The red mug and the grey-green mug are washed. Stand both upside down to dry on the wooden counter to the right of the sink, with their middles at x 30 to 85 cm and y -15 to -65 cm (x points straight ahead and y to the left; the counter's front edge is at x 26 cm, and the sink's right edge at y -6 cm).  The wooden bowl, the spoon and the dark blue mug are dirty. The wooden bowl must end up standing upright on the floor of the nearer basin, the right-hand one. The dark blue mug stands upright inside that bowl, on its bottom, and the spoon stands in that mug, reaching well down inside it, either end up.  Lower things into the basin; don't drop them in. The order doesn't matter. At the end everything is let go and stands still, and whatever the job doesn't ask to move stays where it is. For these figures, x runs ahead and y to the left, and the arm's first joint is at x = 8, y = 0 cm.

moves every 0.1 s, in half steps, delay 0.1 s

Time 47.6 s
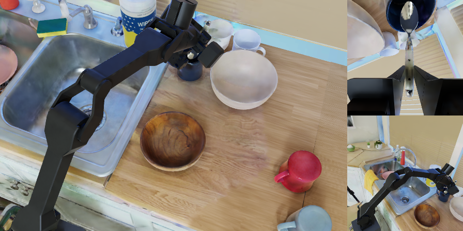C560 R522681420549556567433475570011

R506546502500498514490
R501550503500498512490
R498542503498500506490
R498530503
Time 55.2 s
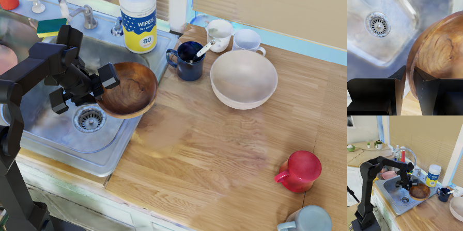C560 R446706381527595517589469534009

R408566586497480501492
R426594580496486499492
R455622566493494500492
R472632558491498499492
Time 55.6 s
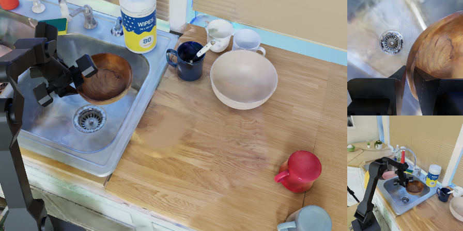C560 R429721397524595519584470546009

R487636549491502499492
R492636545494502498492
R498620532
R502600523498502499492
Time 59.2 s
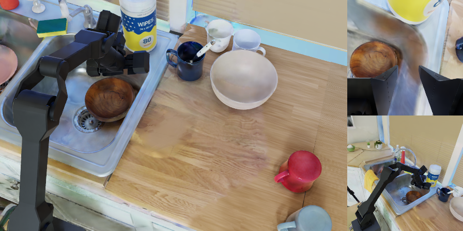C560 R468716414527590535596477486036

R599408512534530503500
R601412514535528501500
R603412515535526501500
R592434520532522499500
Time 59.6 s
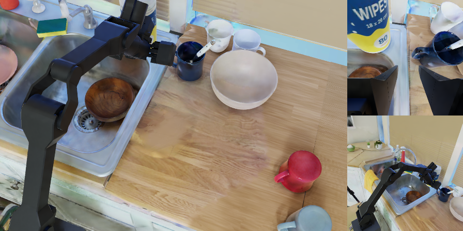C560 R488699417534580549591485462036

R581458519527518499500
R549486520519512500500
R530504517512506500500
R512506510
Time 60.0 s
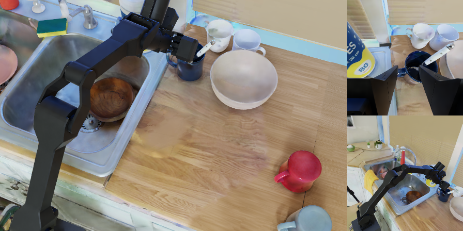C560 R502692421541572557586491450036

R502502504
hold
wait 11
R505512508500500500494
R508520513500500500494
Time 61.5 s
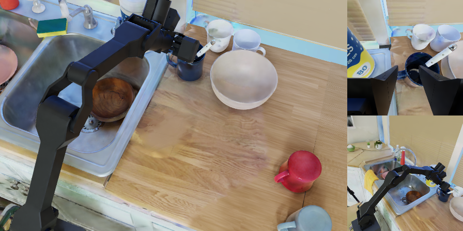C560 R503693422541571558586492449033

R512542525
R520560532
R517552528
R511534519
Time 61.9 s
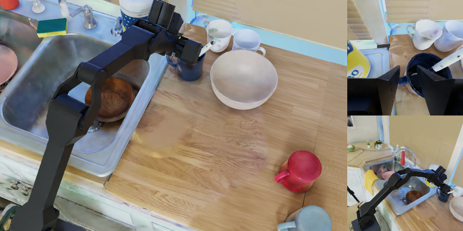C560 R506702427540571558586492449029

R506514509500500500471
R503506502500500500471
R502500501500500500485
R500500500500500500493
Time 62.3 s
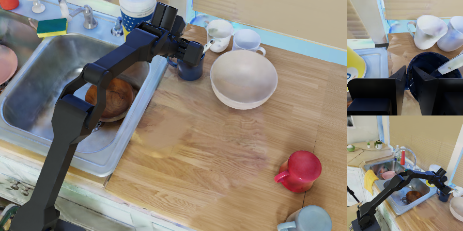C560 R507705429540571558586493449008

R500502500500500500493
R500502500500500500493
hold
hold
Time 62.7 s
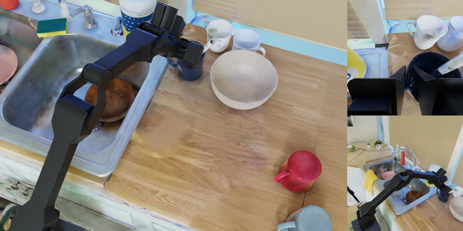C560 R507705429540571558586493449008

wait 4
R498484499
R498470496
R488448492
R482432488503498499493
R441438492504492498493
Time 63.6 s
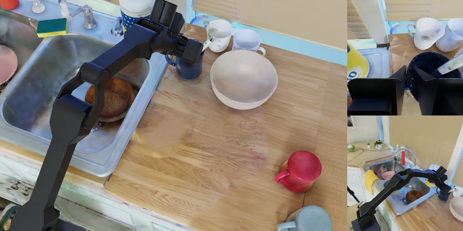C560 R505700427540572557586493450008

R409454493501486498493
R376478500501478498493
R365490502503474499493
R364508507503474499493
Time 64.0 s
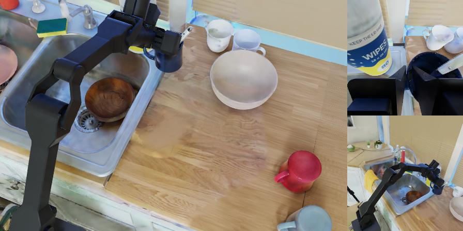C560 R486693427533571562591493460008

R362522510501474498493
R372546509501474498493
R380566505501476498493
R397588497500478500493
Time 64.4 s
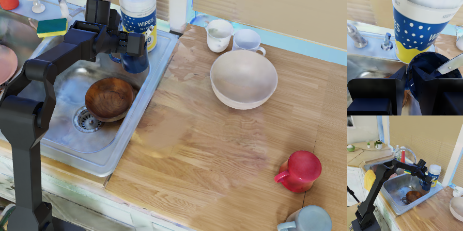C560 R459700428521571568597493477008

R409602493500480500493
R422614487500484500493
R431620481500486500493
R445610481500488500493
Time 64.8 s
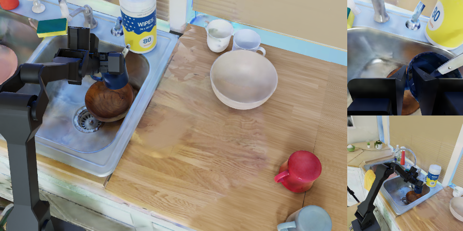C560 R441722425512571569599493490008

R459604483500492500493
R478582493
R493566500
R501552503
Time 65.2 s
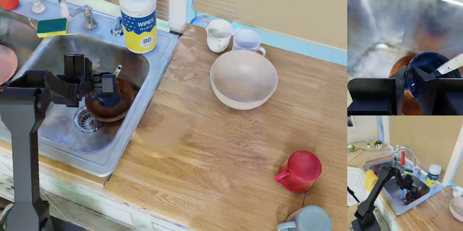C560 R434742422508572569600493495008

R502548504
R502532504
R503518502
R501502503
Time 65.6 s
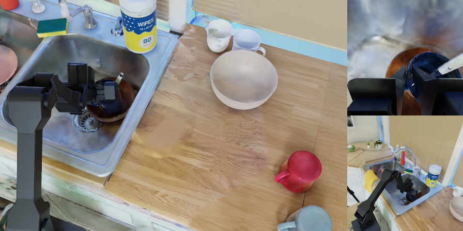C560 R434750422508571570600493495008

hold
hold
hold
R500502500500498500521
R500500500500500500521
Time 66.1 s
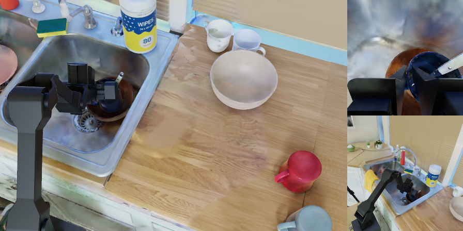C560 R434750422509571570600493495009

R500500500500500500519
hold
hold
hold
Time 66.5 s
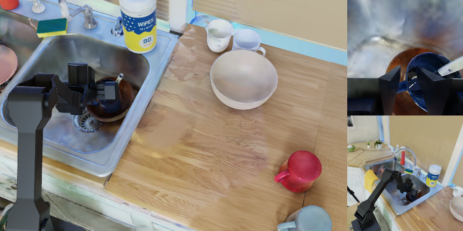C560 R434750422509571570600493495027

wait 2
R498494492
R501488484
R495462471497500501511
R496440462498500499511
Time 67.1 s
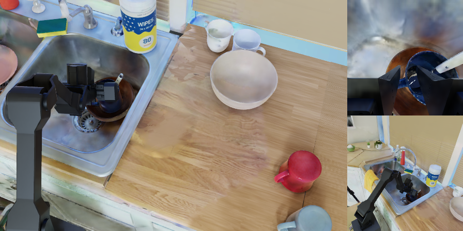C560 R434748420509571570600493495031

R495412453500500500516
R495398446500500500510
R497406450498500499507
R496420459
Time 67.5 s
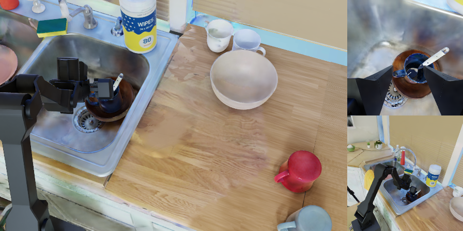C560 R433730411509571570600492495051

R499446473
R499466483
R498486492
R501498496
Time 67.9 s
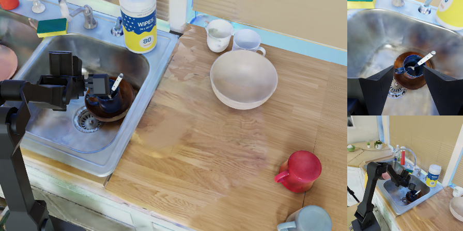C560 R433720407509571570600492495049

R499502497
hold
hold
hold
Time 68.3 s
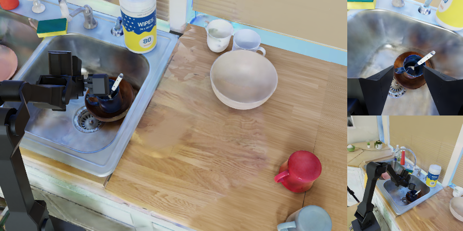C560 R433720406509571570600492496049

hold
hold
hold
hold
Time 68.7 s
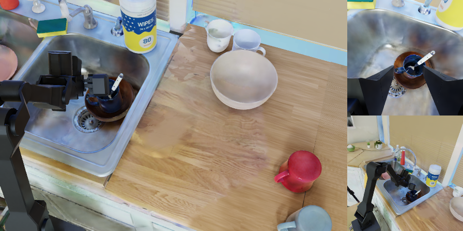C560 R433720406509571570600492495049

hold
hold
hold
hold
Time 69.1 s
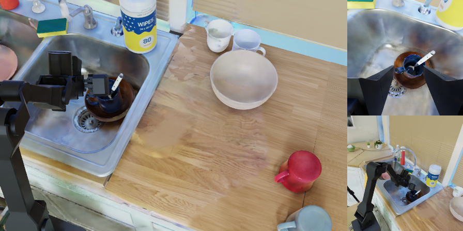C560 R433720406509571570600492495049

done
